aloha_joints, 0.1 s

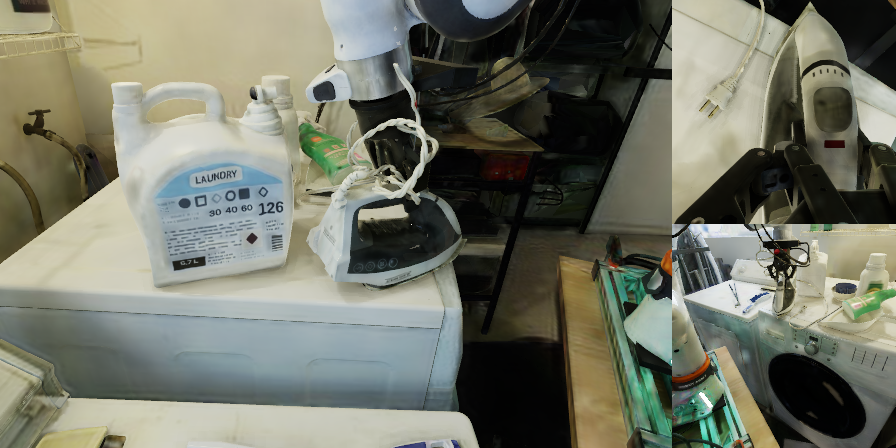R joints 2 5 25 -113 -9 101 -18, 453 188 117, -23 -26 -94, -74 68 -1, 35. Camera 334 719 358, 34 -81 -48, -91 -41 4
[0.026, 0.083, 0.442, -1.968, -0.158, 1.756, -0.315, 0.40]

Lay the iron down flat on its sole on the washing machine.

[0.028, 0.090, 0.444, -1.955, -0.159, 1.743, -0.311, 0.00]
